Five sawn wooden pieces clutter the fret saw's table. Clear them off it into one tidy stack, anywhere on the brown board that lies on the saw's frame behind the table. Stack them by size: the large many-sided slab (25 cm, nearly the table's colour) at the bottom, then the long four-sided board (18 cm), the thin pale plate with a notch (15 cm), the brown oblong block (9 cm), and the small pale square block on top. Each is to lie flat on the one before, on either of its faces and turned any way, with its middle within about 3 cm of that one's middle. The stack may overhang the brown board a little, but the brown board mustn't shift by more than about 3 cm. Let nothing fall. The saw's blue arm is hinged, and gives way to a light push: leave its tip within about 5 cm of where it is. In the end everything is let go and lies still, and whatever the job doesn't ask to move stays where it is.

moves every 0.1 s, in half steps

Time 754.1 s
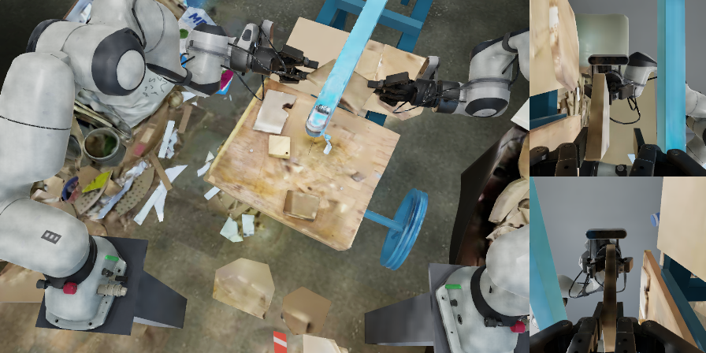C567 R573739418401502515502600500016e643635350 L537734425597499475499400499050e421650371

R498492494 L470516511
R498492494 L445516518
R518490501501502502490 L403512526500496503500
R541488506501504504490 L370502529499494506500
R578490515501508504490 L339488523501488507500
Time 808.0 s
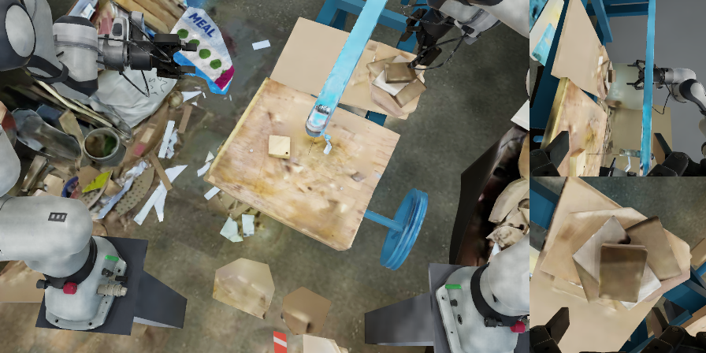C567 R601738444468595497520504402088e624617338 L459722426598517506517402501088e391612351

R478348411510430490500
R467360404510426490500
R461370403511424491500
R451386406509424493500
R445400411511424494500
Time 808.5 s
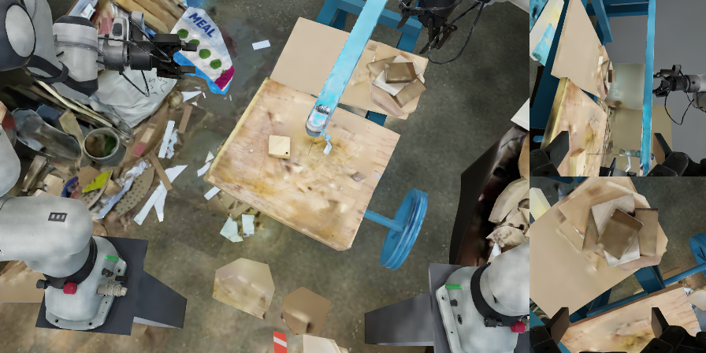C567 R593712432476597492561509422088e623606324 L459722426598517506517402501088e391612351

R434416417509424495500
R425428422509422495500
R414442427508422494500
R405450432508422494500
R399458440508422494500
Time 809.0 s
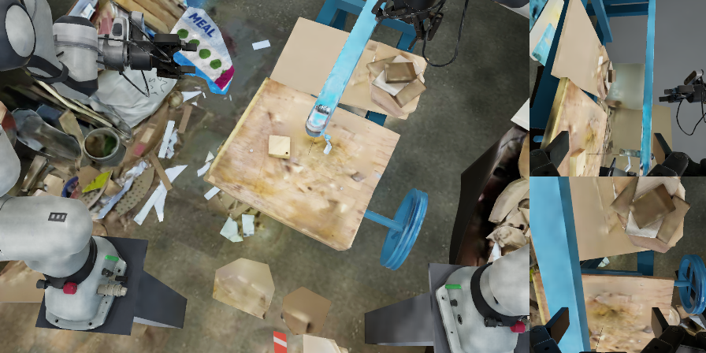C567 R576700422483598489591511460088e621602316 L459722426598517506517402501088e391612351

R395462445506422495500
R393468449506422495500
R393474452506422495500
R390484454506422495500
R387494457505422493500
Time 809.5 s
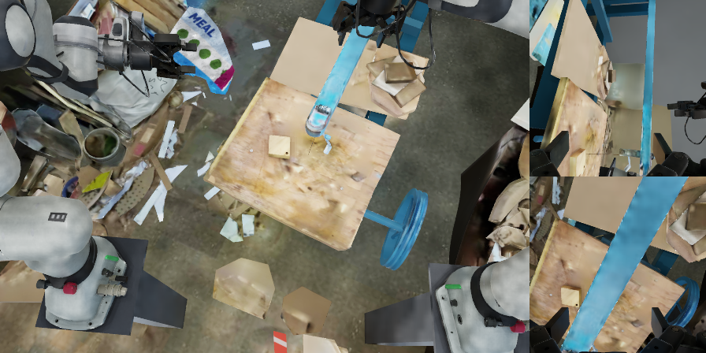C567 R554694413491599489599510508088e615602315 L459722426598517506517402501088e391612351

R387508457504422492500
R387518460503422490500
R391532459501422489500
R392544458501422489500
R400564451497422487500
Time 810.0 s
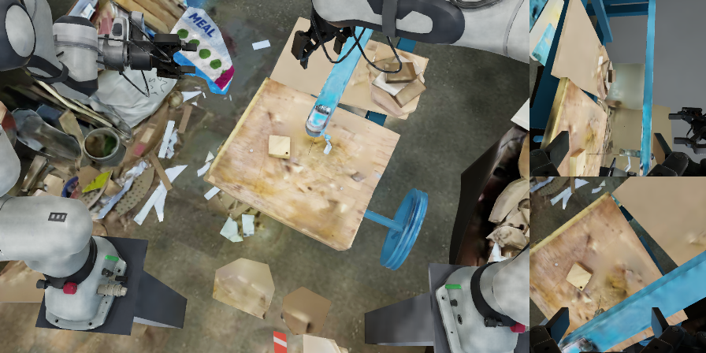C567 R532698404501600491584504554088e607606319 L459722426598517506517402501088e391612351

R408580448496422485500
R418600442494422482500
R426616439494422479500
R439626439493426478500
R447632440491430476500
